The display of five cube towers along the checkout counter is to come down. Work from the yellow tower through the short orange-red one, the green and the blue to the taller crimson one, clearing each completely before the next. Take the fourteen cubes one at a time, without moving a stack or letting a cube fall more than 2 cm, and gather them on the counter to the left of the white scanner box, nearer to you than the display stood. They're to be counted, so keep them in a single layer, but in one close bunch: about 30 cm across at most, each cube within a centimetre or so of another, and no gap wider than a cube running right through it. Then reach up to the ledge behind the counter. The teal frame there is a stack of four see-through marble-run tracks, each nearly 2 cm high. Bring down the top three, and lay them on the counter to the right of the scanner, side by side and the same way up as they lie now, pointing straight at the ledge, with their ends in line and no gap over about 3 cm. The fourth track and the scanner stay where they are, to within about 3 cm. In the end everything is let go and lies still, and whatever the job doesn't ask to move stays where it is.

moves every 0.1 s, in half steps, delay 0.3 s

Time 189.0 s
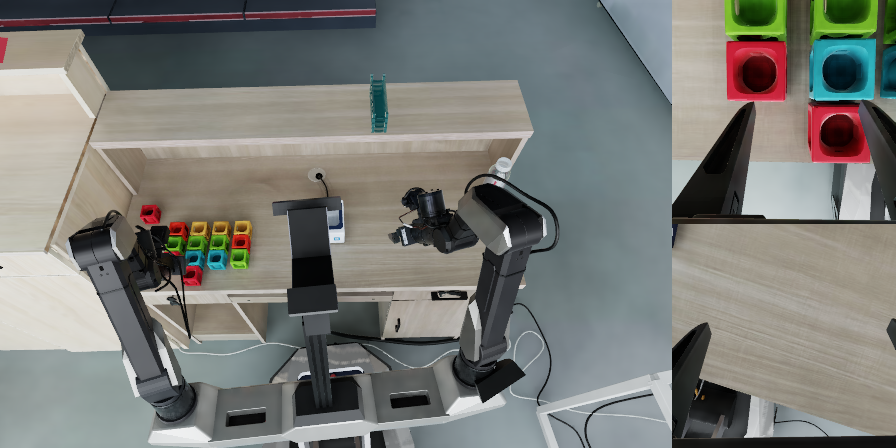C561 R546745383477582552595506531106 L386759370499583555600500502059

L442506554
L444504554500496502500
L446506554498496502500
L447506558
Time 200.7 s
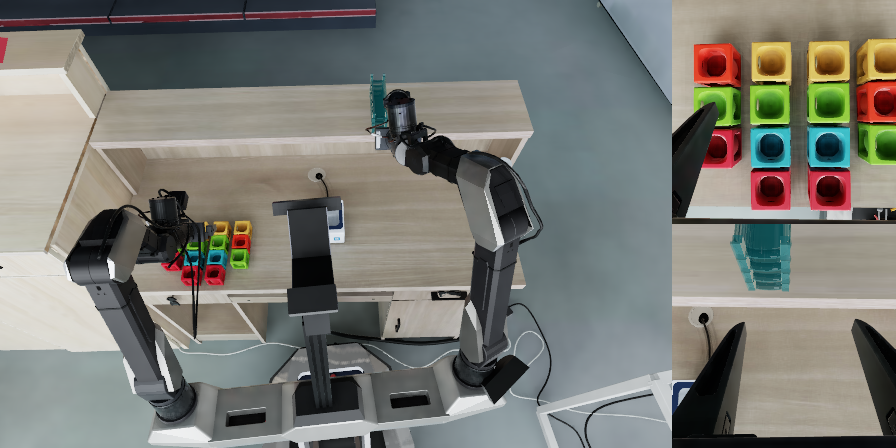C561 R533690428497555584600501502063 L403740386499576564600500501105

R482488545504504498500
R482486549
R485492541502502500500
R490500523
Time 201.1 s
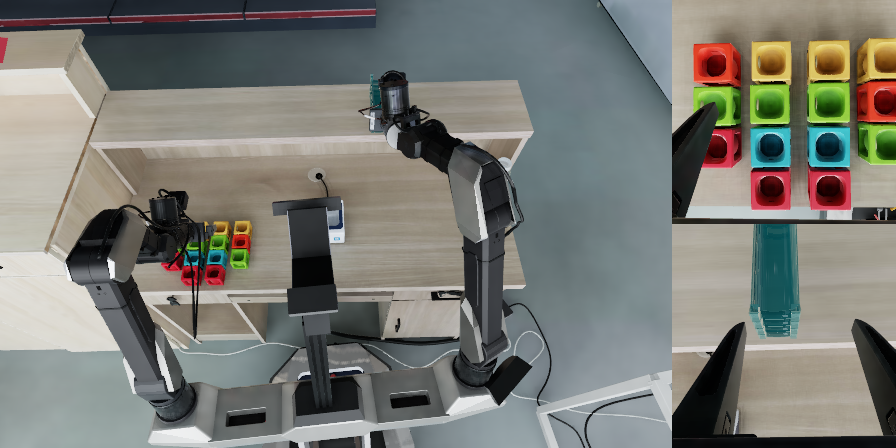C561 R531685435500551586600501499063 L403740386499577564600500500105

R492506519
R494506522500502498500
R494504524
R496508520
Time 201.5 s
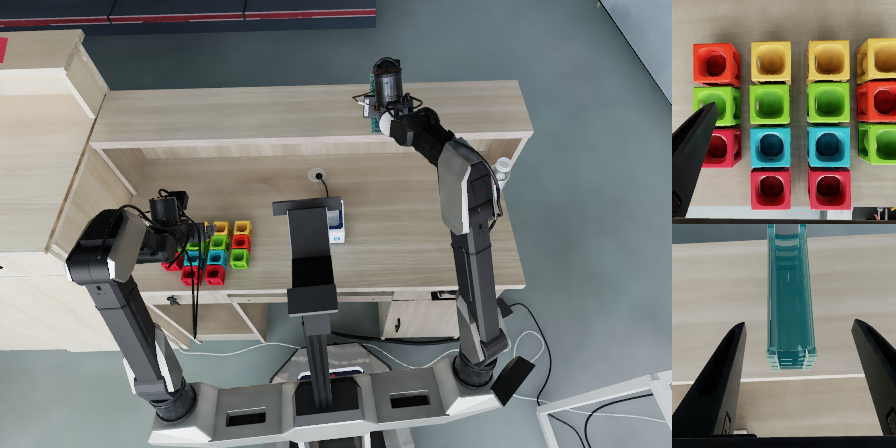C561 R528682441501549587600502498063 L403740386500577564600500500105

R499508518500502498500
R499506518
R499506518
R499506516502500500500
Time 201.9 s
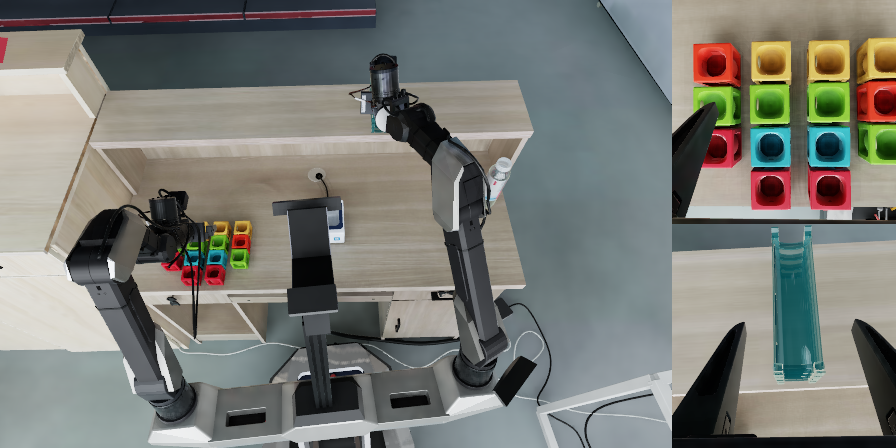C561 R527682445502549587600502497063 L403740386500577564600500500105

R501506512
R502506504
R502504502
hold
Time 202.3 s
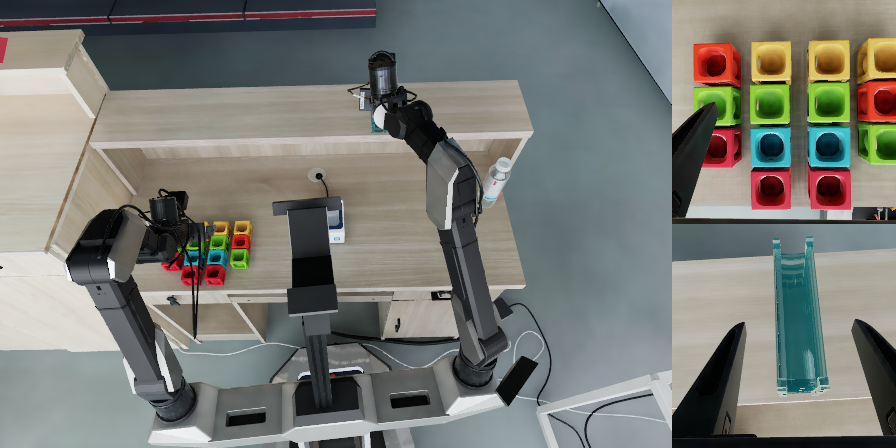C561 R526683448502548588600502497063 L403740386500577564600500500105

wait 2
R505520508498500498500
R505538514496498500500
R505536510
R503536510
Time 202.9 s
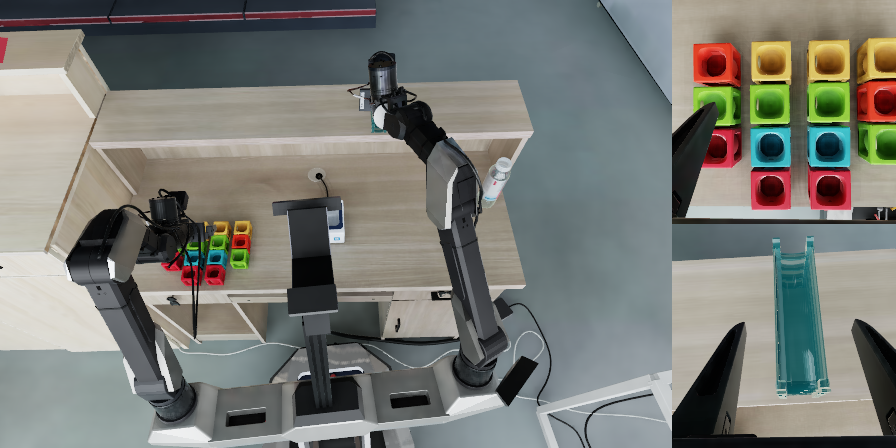C561 R526683448502547588600502497063 L403740386500577564600500500105

R501530510498500500500
R501528510
R501524510496500498500
R499522508
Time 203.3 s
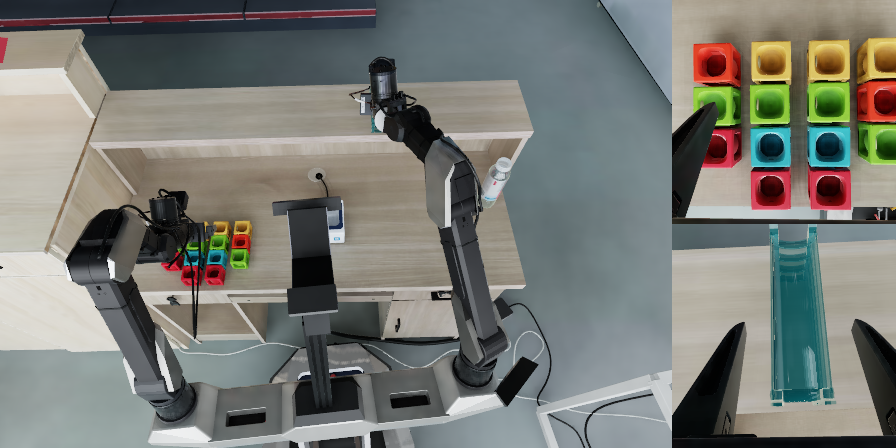C561 R527689450501549587600502498063 L403740386500577564600500500105

R499518508
R500518506
R502516506500498500500
R502518504
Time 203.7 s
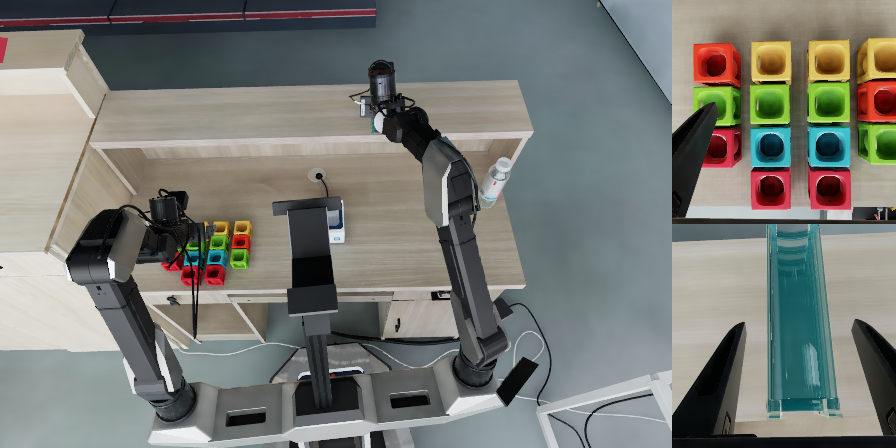C561 R527693452502550586600501498063 L403740386500577564600500500105

R504512502498500500465
R502504500498500500465
R500500502500500500479
R500498502500500502489
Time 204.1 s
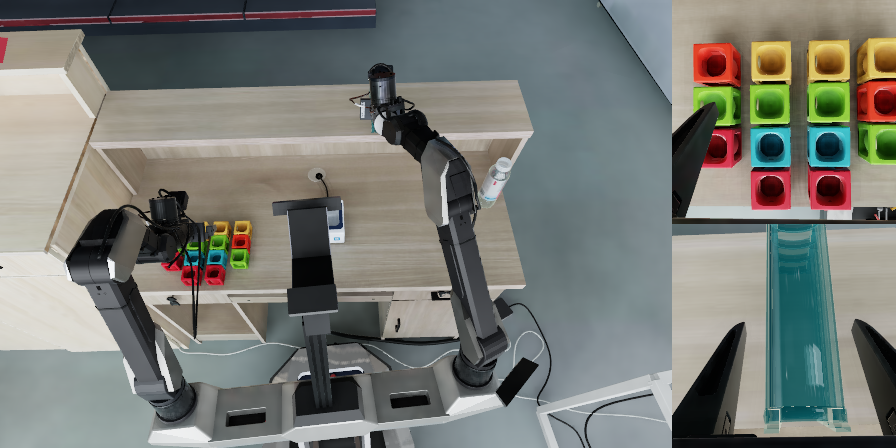C561 R527697453501550586600501499056 L403740386500577564600500500105

R500500500500500500489
R500500500500500500489
hold
hold
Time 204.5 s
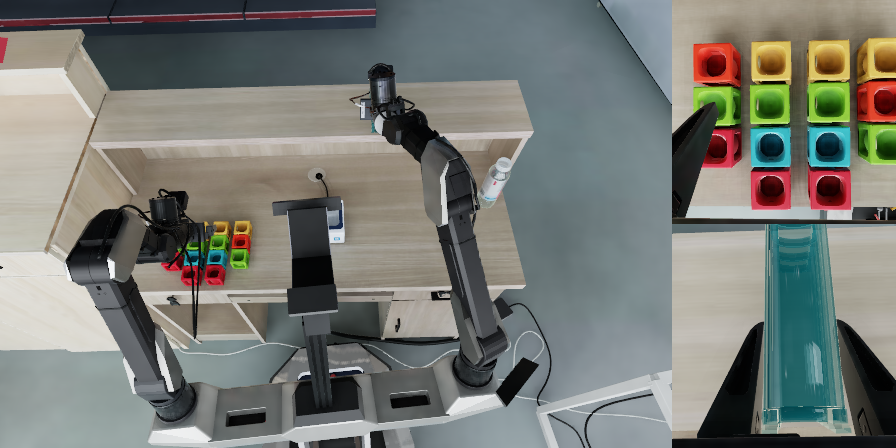C561 R527697453500551586600501499040 L403740386500577564600500500105

hold
R500484500
R500470500
R503454486
R506448470
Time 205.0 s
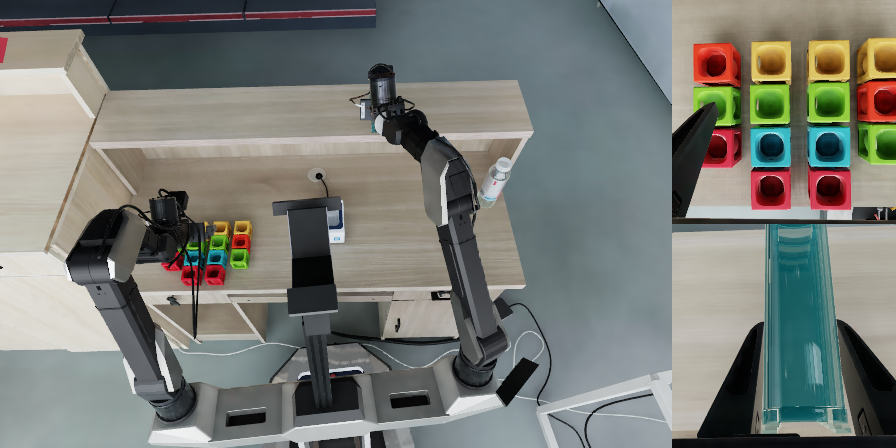C561 R527697453500551586600501499040 L403740386500577564600500500105

R511440437
R509424410
R503438404
R499456410506498504490
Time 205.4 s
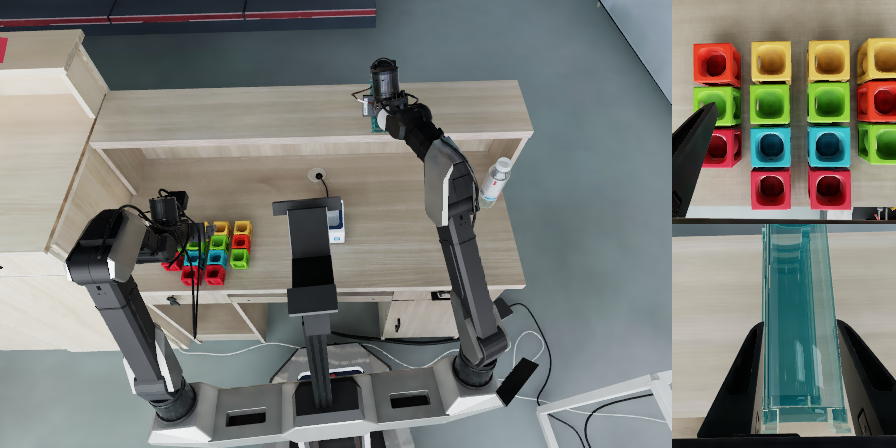C561 R529691448502553585600499498040 L403740386500577564600500500105

R497480413
R495492441
R492500445
R493510437
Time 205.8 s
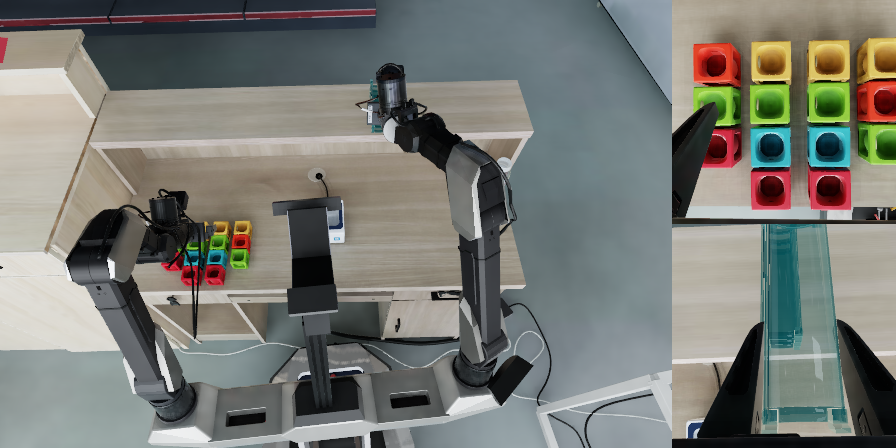C561 R530682433501551586600500498040 L403740386500577564600500500105

R488522421
R492506445
R493520455
R493540457
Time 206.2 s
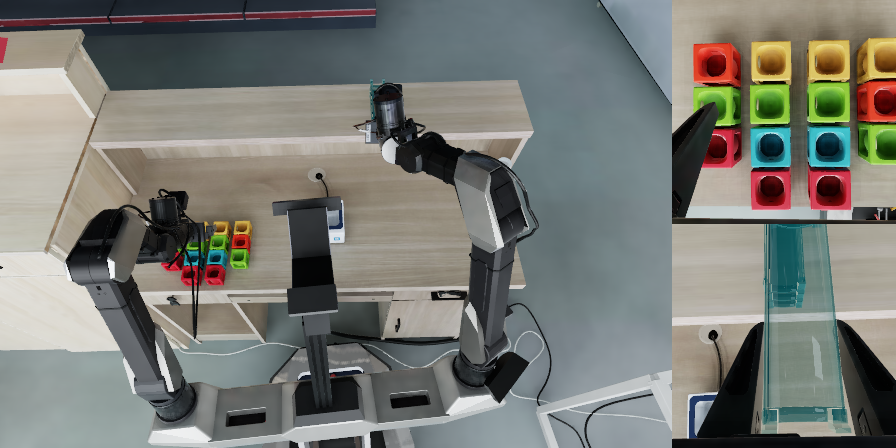C561 R529686422502552586600500498040 L403740386500577564600500500105

R492562447
R493540463
R496548478
R495556488
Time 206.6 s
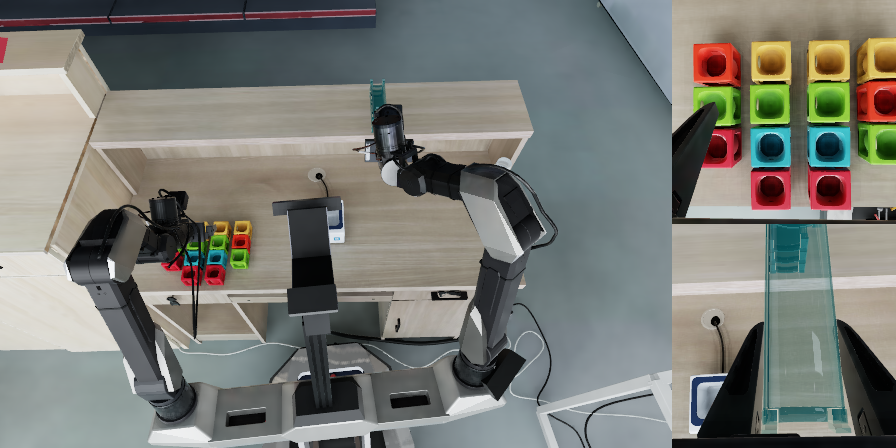C561 R528692412501550586600501498040 L403740386500577564600500500105

R497578484
R497558488
R496562494
R498568504
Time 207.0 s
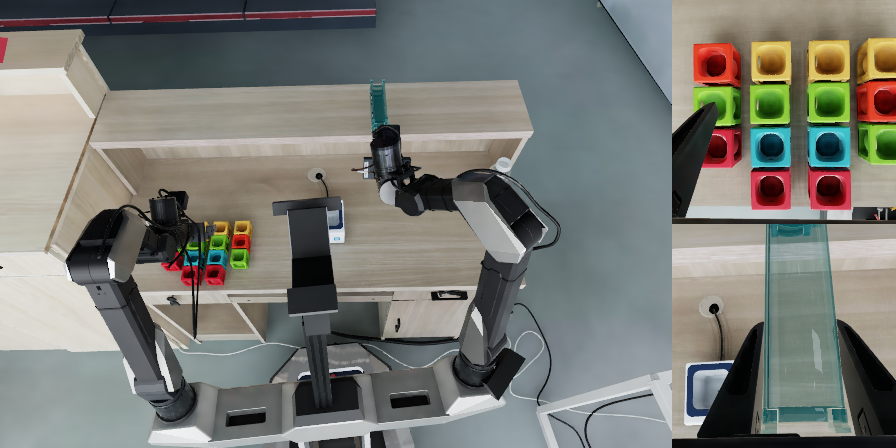C561 R527700409500550587600502499040 L403740386500577564600500500105

R502584504
R500568502494498496490
R500566502494498496490
R499570508
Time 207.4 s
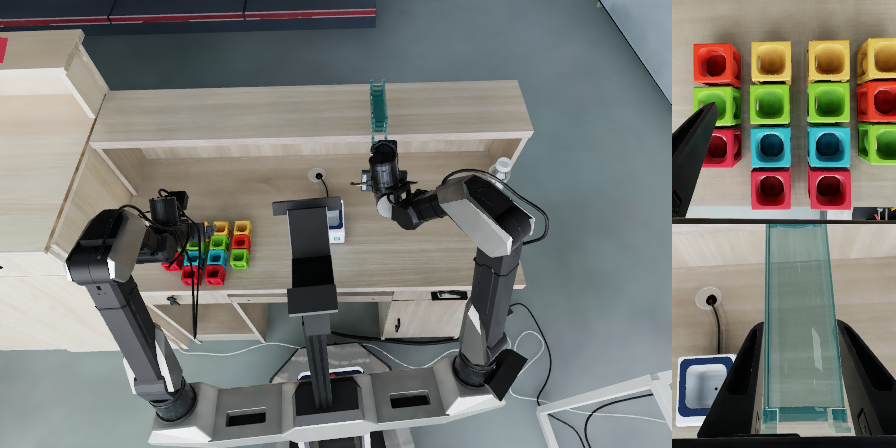C561 R526711409499549587600503499040 L403740386500577564600500500105

R501582508
R502570502
R502570502
R500572506
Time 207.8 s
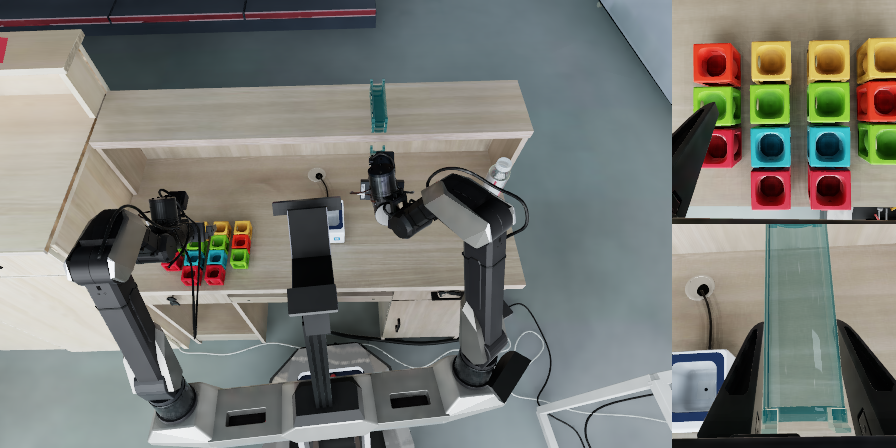C561 R526722410499549587600503499040 L403740386500577564600500500105

R501582508
R502570502
R502570500
R500574504
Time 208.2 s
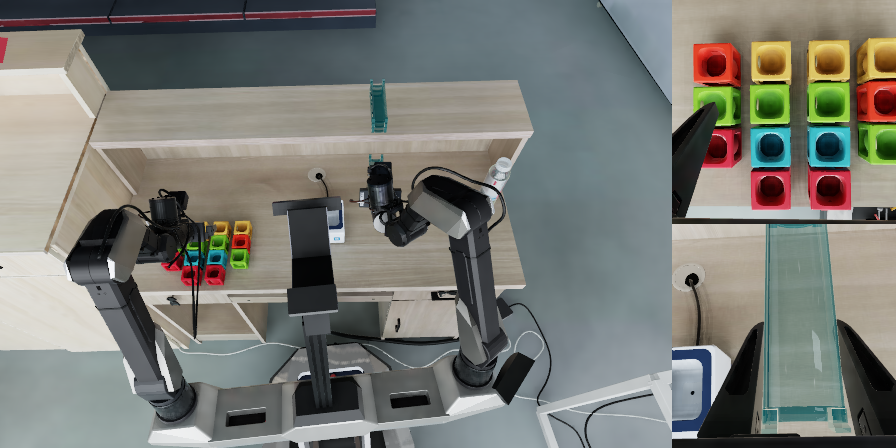C561 R526734412499549587600503499040 L403740386500577564600500500105

R502584506
R504572500496498496490
R502570500
R500572502
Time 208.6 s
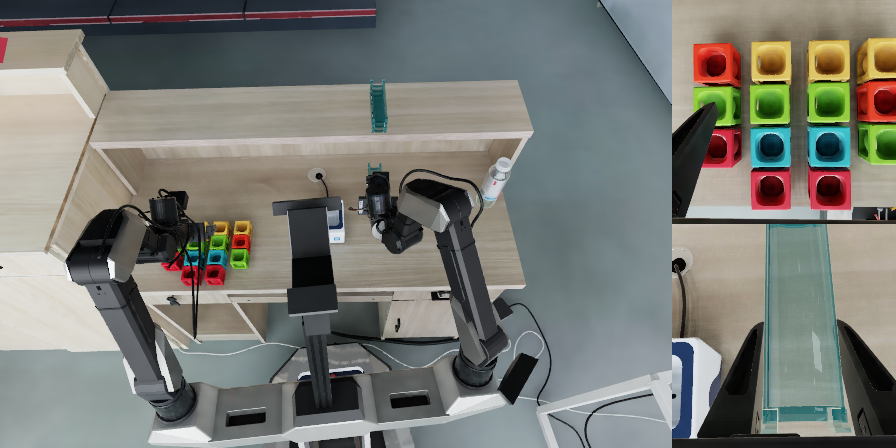C561 R526748414499550587600503499040 L403740386500577564600500500105

R502576502
R502568498
R502556498
R500546500
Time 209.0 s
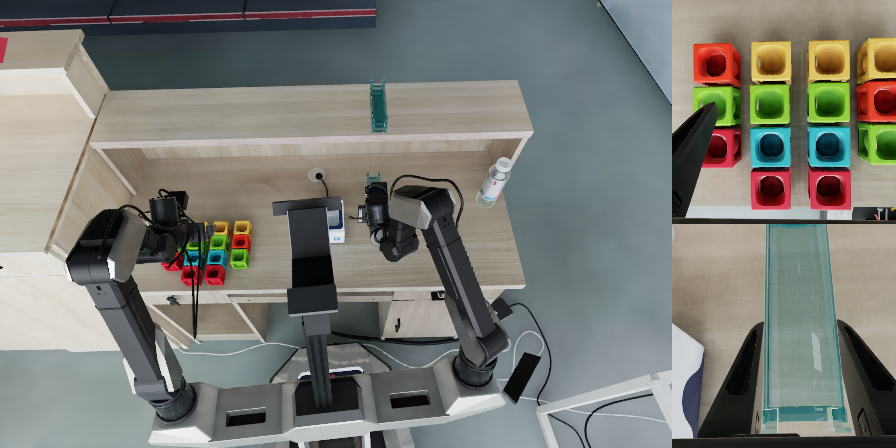C561 R526758414499549587600502500040 L403740386500577564600500500105

R500540500
R502526500
R502524498
R500520500
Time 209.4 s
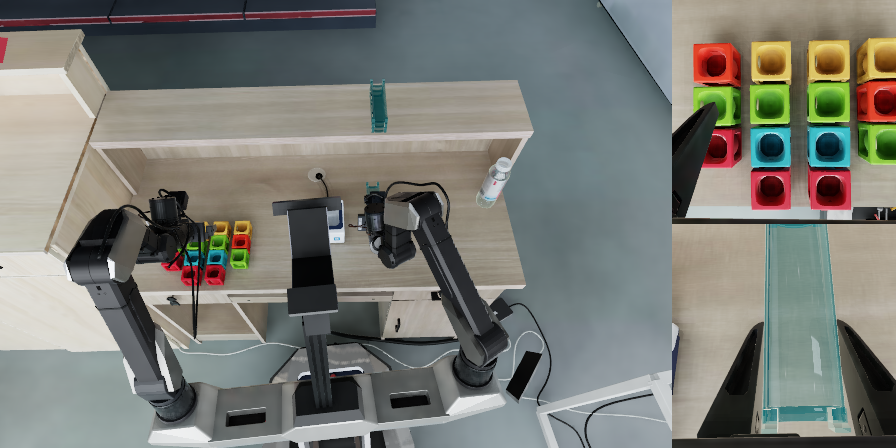C561 R526768414499550586600501500040 L403740386500577564600500500105

R500518500
R500520498
R500518500
R500518500
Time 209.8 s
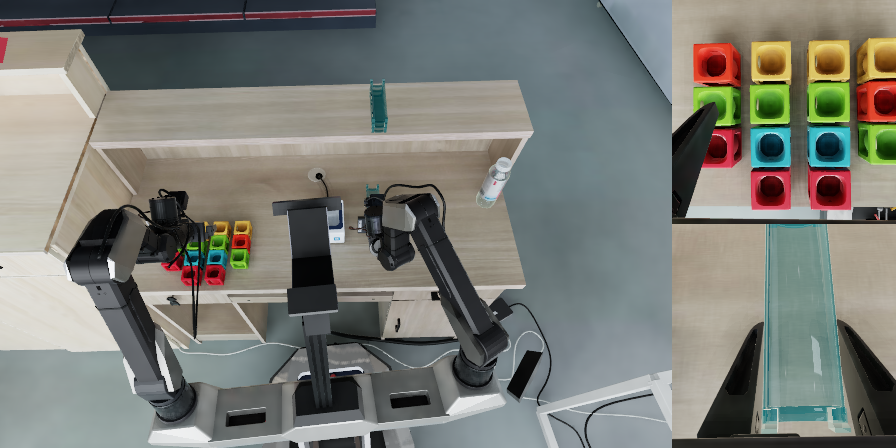C561 R526772414499551586600501500040 L403740386500577564600500500105

R500516500
R502510500
R500506500
hold
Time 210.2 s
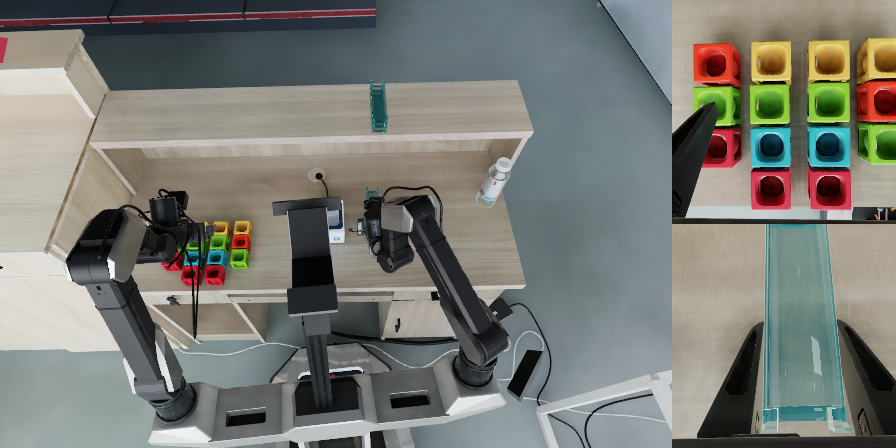C561 R526775414500551586600501500040 L403740386500577564600500500105

hold
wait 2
R500500500500500500515
R500498500500500500515
R500470504500500500511
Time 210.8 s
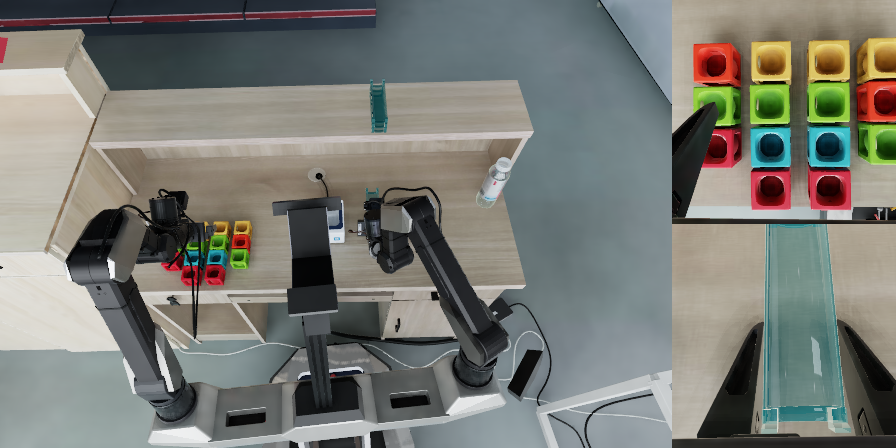C561 R526776414500551586600501500040 L403740386500577564600500500105

R497444508
R495422510
R495414508
R497400510502500502507
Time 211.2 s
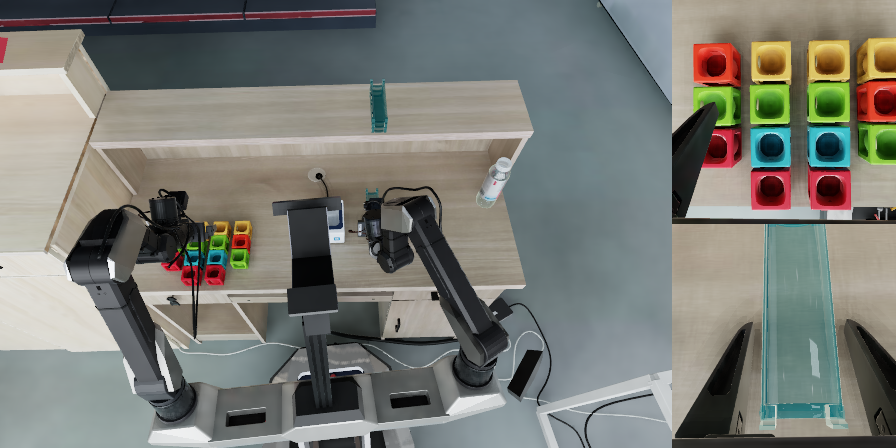C561 R526775414500552585600500500054 L403740386500577564600500500105

R497380518502500502507
R498362530506500502505
R495356534510500505500
R499360534508502505500
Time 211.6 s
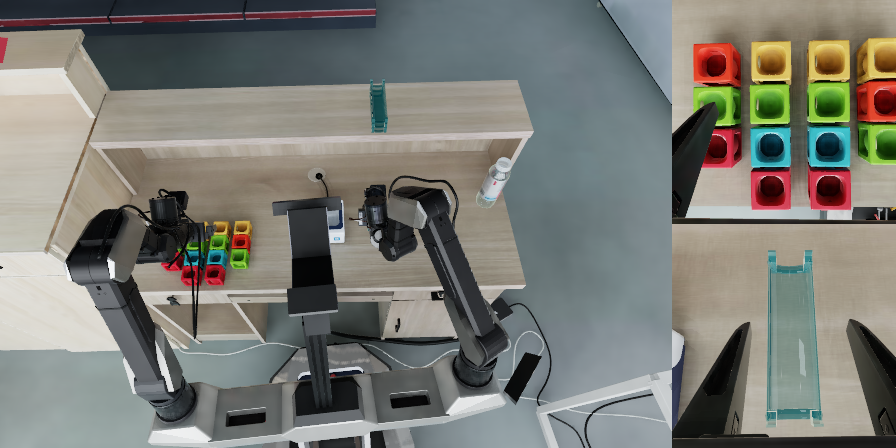C561 R527761416500553585600499500058 L403740386500577564600500500105

R499364534508502503500
R499364538508502503500
R499366540508500503500
R500370546508500503500
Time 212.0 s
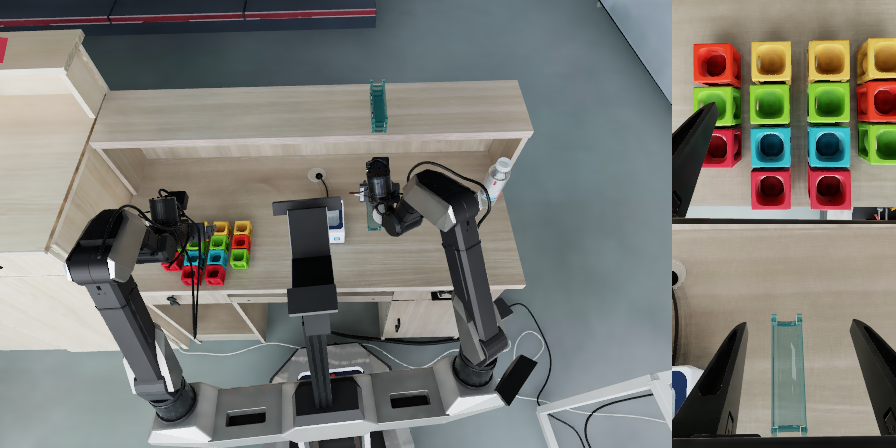C561 R527737422501552586600499500061 L403740386500577564600500500105

R502374550506502502500
R503386562506502502500
R504392573506502502500
R504416581506502502500
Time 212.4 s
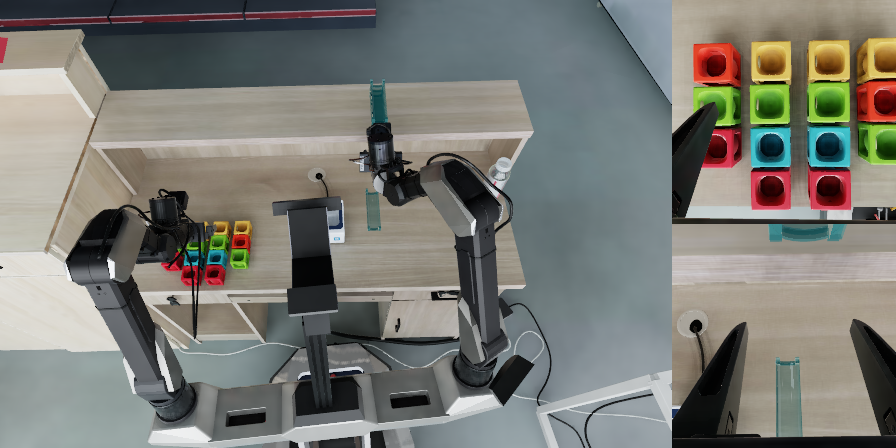C561 R526714430501549587600500500061 L403740386500577564600500500105

R501446584504502500500
R499482560
R497504534
R497508516
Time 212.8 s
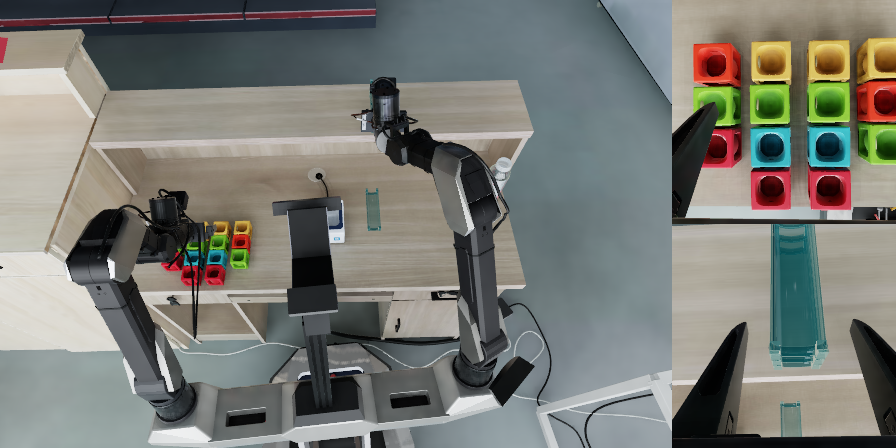C561 R527692443500545589600502499061 L403740386500577564600500500105

R499500514
R501498510
R502500504
R500504500
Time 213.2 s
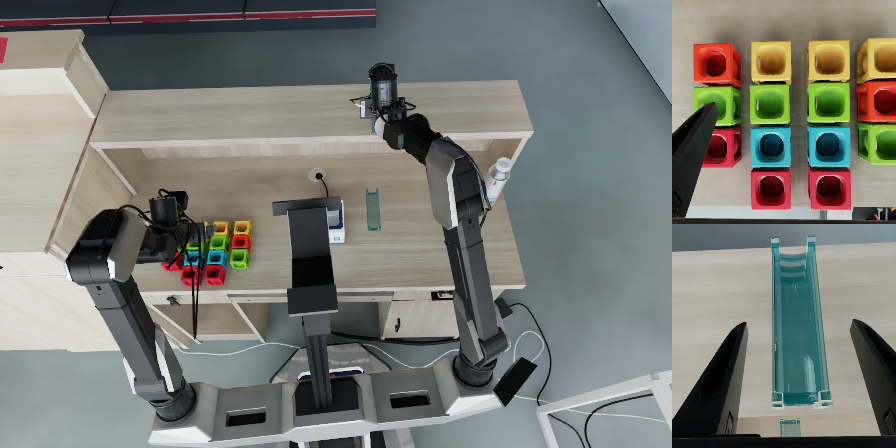C561 R527690450501545589600501498061 L403740386500577564600500500105

R500504498
R500504498
hold
R500516502494500500500
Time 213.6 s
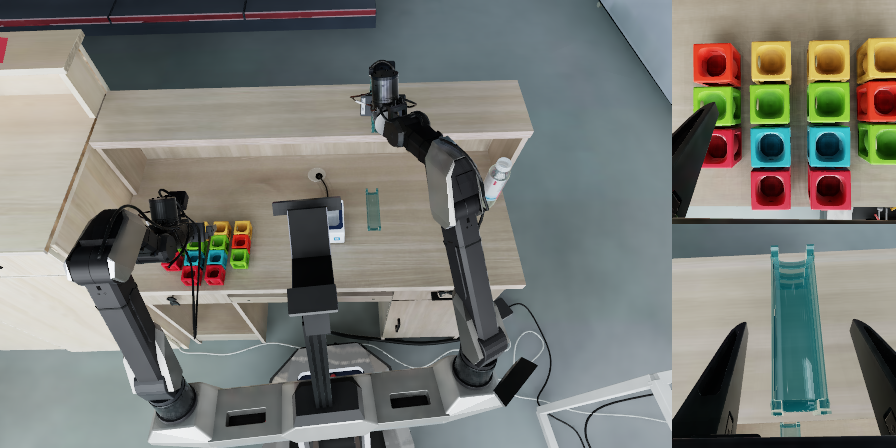C561 R527690451501545589600502498061 L403740386500577564600500500105

R502530504490500499500
R502526506492500499500
R500526506494500500500
R500522506494500502500
R500522504
R502522504496500502500
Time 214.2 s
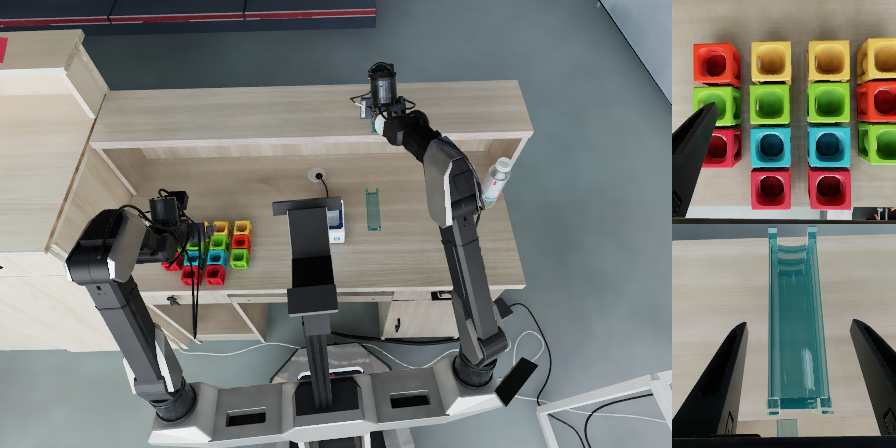C561 R527694452501549587600500499061 L403740386500577564600500500105

R500520504
R502518504496502500500
R500518504
R500516504496500502500
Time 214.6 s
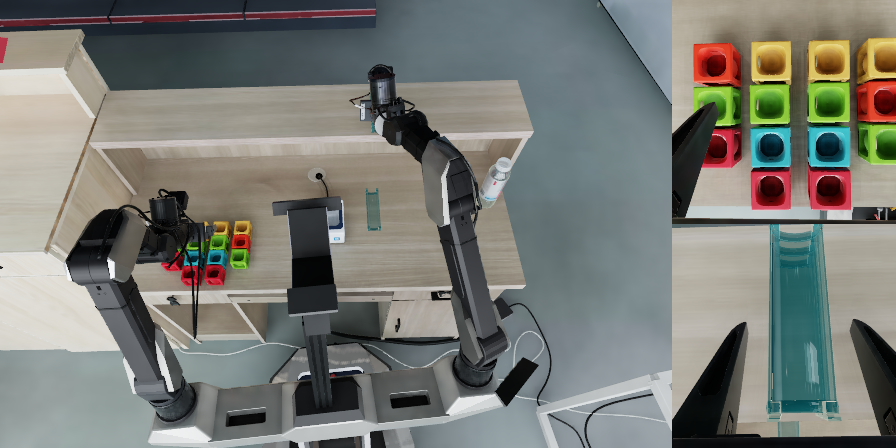C561 R527697452500552586600500500061 L403740386500577564600500500105

R500510502498500502467
R502504502500502502467
R500500500500502500480
R500500500500500500489
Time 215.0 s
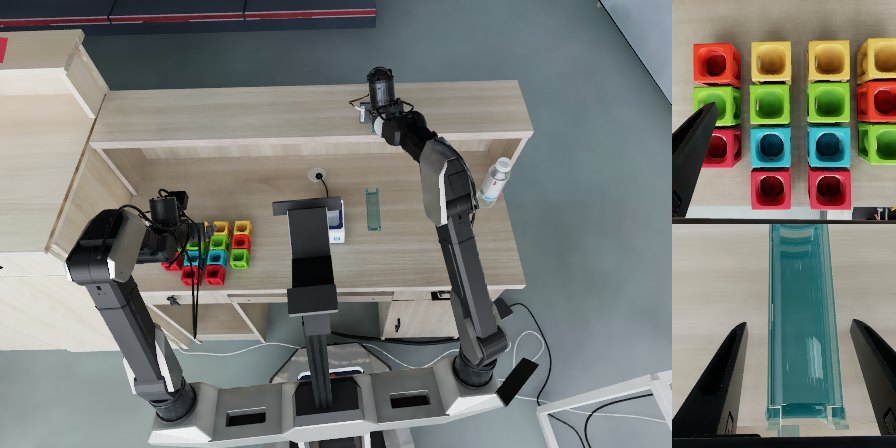C561 R527700453500554584600500500055 L403740386500577564600500500105

R500502500500500500489
R500500500500500502489
R500486498
R500472500
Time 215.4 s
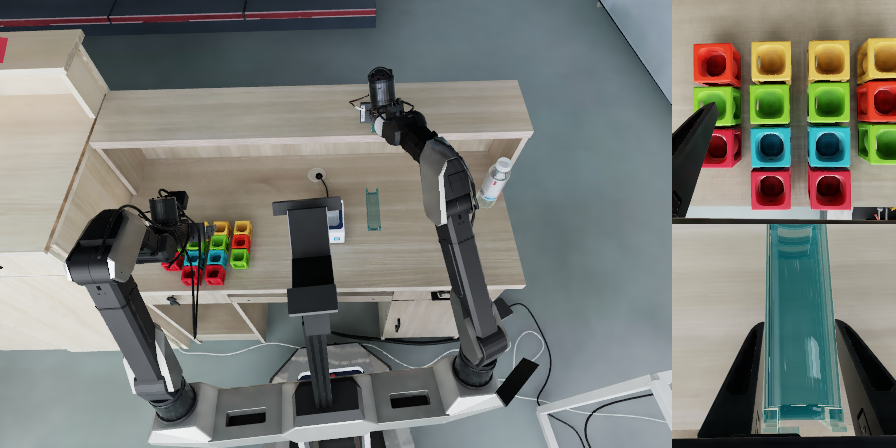C561 R527700453500554584600501499040 L403740386500577564600500500105

R503456486
R506448472
R517442439
R521420415
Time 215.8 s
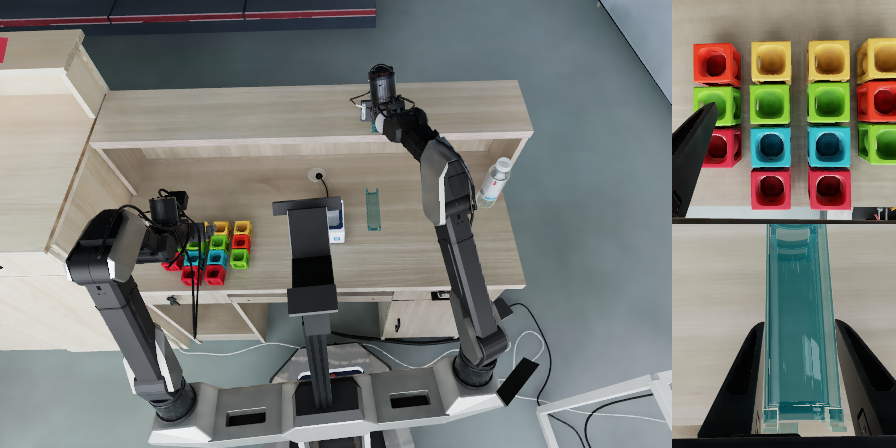C561 R528698453500554584600501499040 L403740386500577564600500500105

R523432410
R522452417
R522474419
R518492421
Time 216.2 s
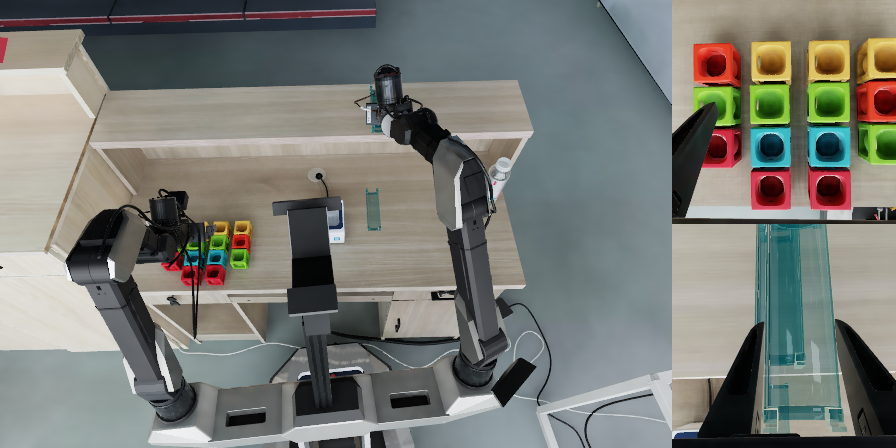C561 R531689440501555583600500499040 L403740386500577564600500500105

R516500423
R518504421
R512496447500498502490
R512510453
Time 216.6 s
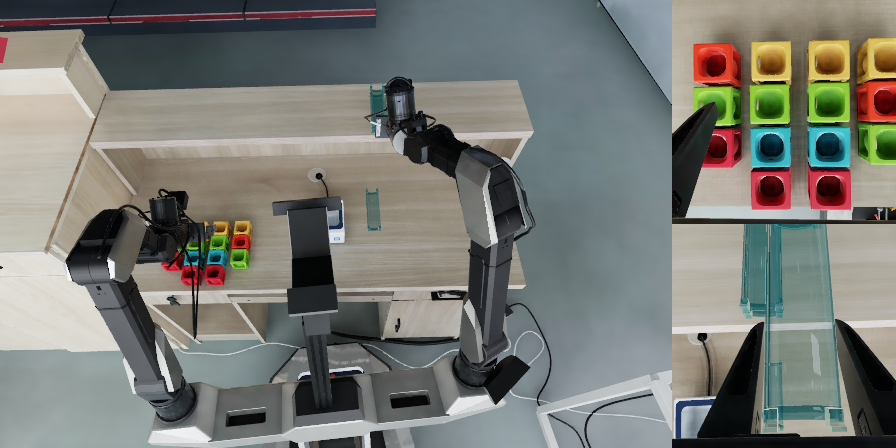C561 R535689425501555583600500499040 L403740386500577564600500500105

R512530453
R513552441
R509528461
R506538474
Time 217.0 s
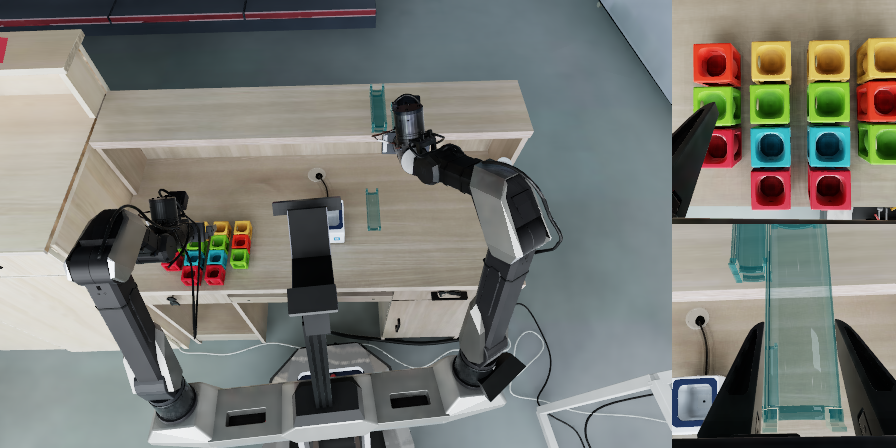C561 R538690417500554584600501499040 L403740386500577564600500500105

R505548482
R508574477
R505554484
R504554494
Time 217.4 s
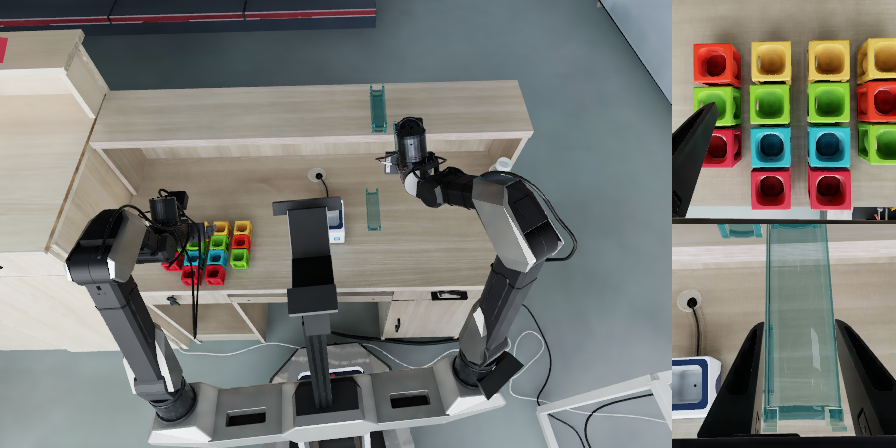C561 R540699410500554584600502499040 L403740386500577564600500500105

R504562504
R506582500
R504566498494498496490
R504562502496498496490
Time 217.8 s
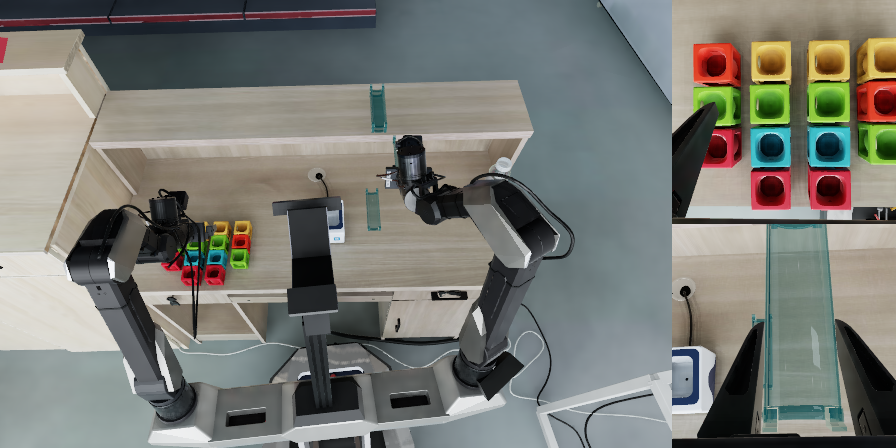C561 R540708408499553585600503499040 L403740386500577564600500500105

R501566510
R503580510
R502568502494500498490
R504566502494500498490
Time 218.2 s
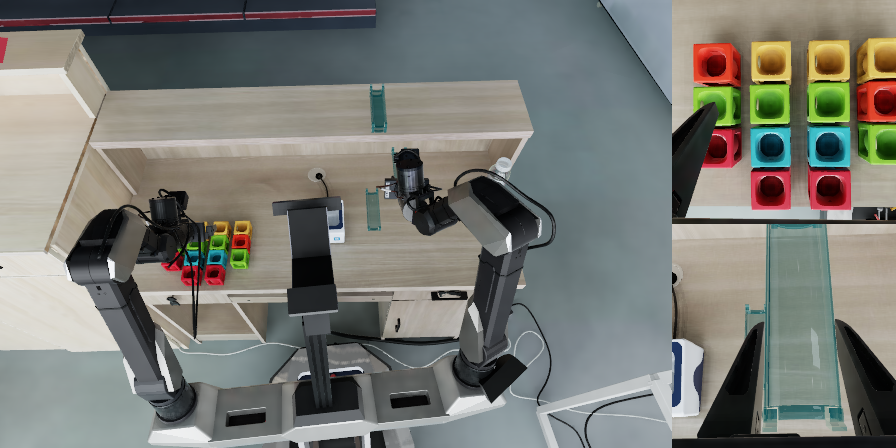C561 R541720409499553585600502500040 L403740386500577564600500500105

R501568508
R503580510
R502568502494498498490
R504566500
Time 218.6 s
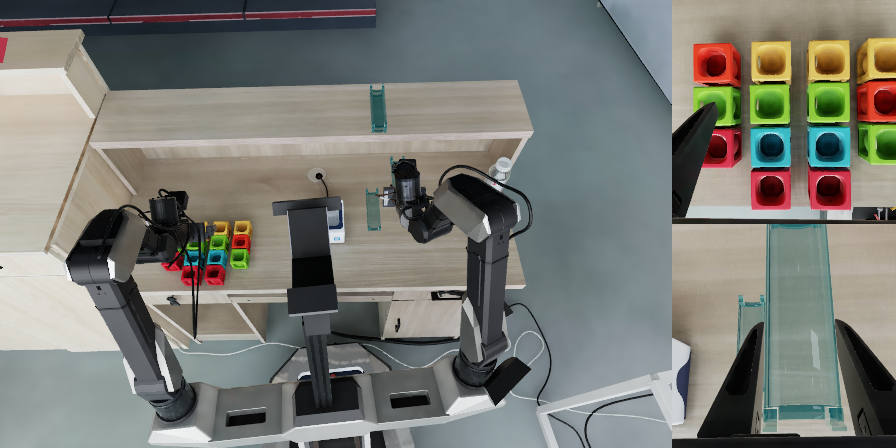C561 R541732411499554584600502500040 L403740386500577564600500500105

R504568506
R503580508
R502570498494500496490
R502568498
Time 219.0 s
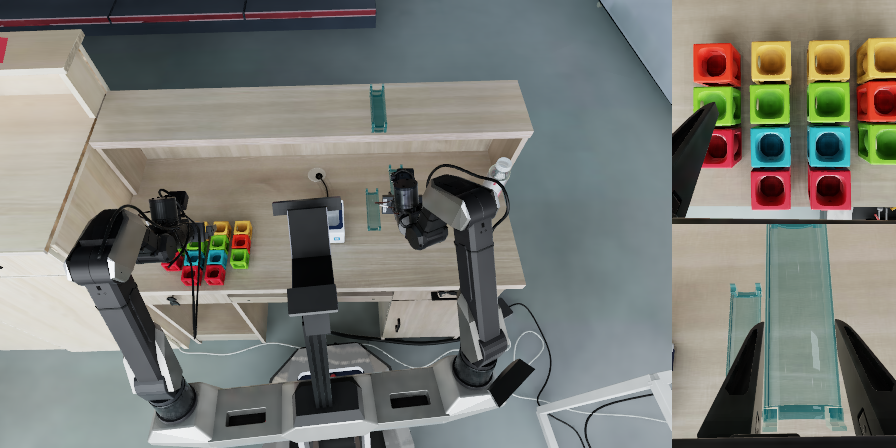C561 R541743413499554584600502500040 L403740386500577564600500500105

R502568504
R504574506
R504568498
R502552498
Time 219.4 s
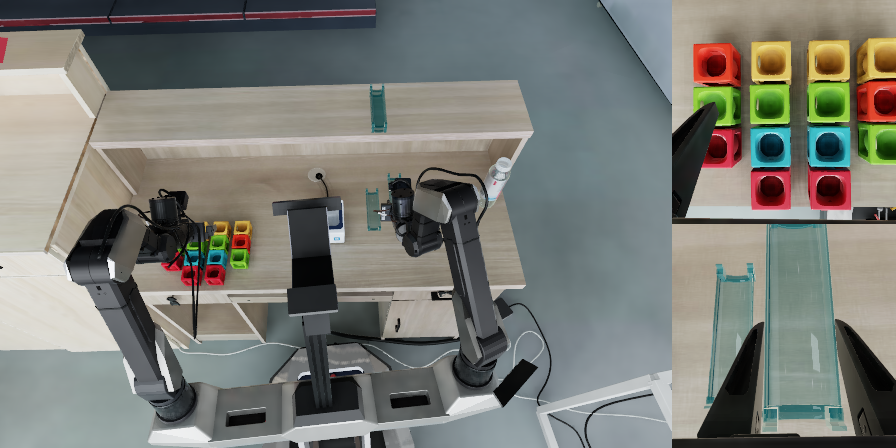C561 R541756414499553585600502500040 L403740386500577564600500500105

R500544500
R500536502
R500522500
R502522498
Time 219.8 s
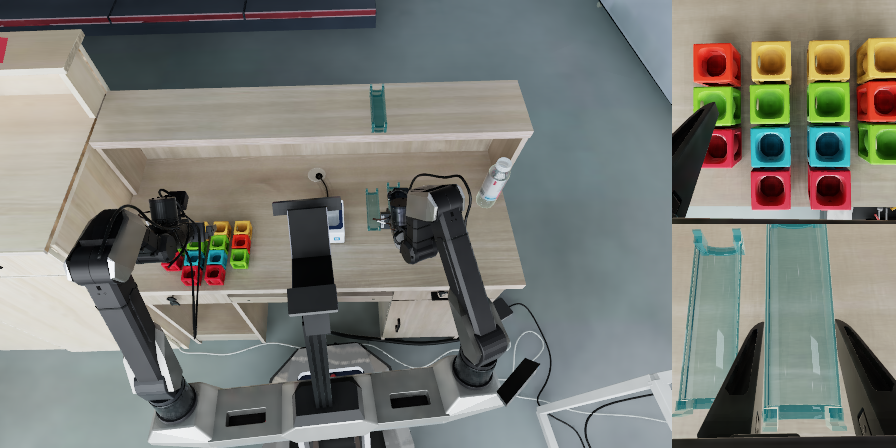C561 R542767414500556583600501500040 L403740386500577564600500500105

R500518502
R500516502
R500518500
R500518500
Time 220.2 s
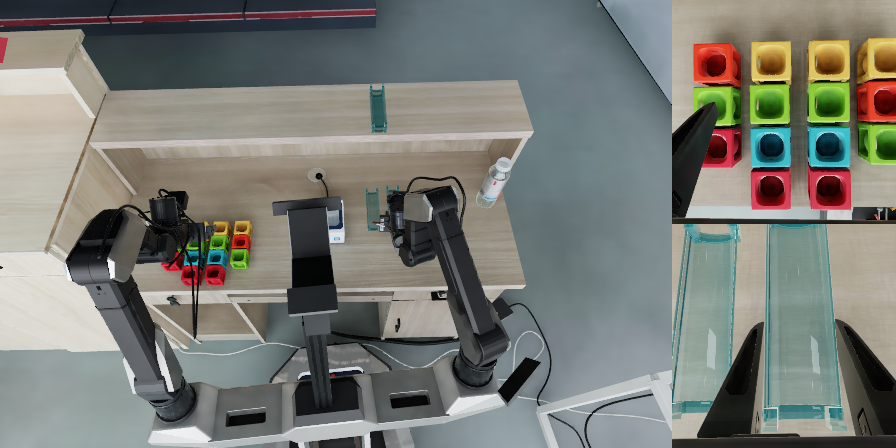C561 R542771414500556583600501500040 L403740386500577564600500500105

R500518502
R500514502
R502506502
hold
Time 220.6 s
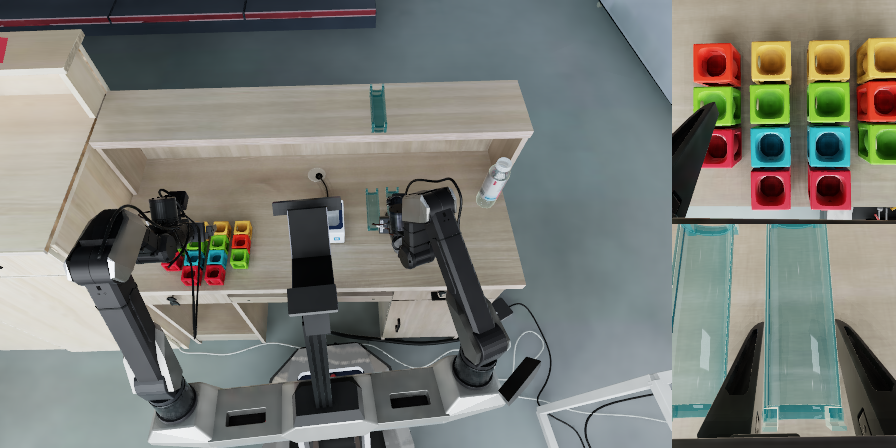C561 R542774414500556583600501500040 L403740386500577564600500500105

hold
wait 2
R500500500500500500515
R500500500500500500515
R498474504500500500511
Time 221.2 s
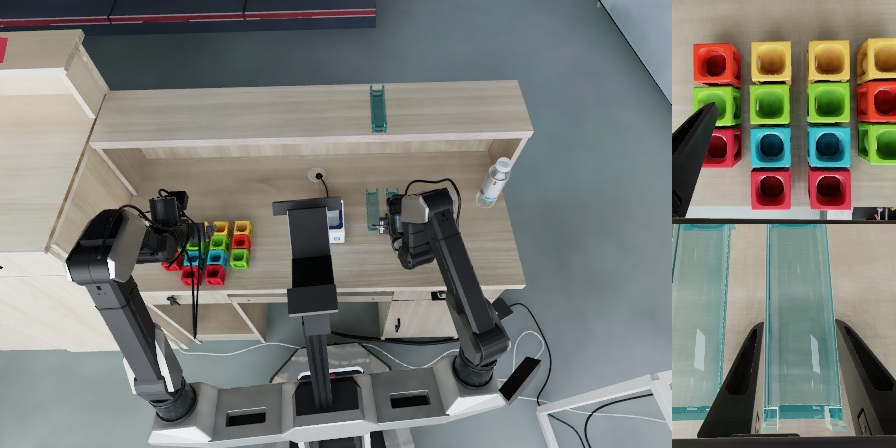C561 R542775414500555583600501500040 L403740386500577564600500500105

R497446508
R495420510
R495410510
R493394513504500502508
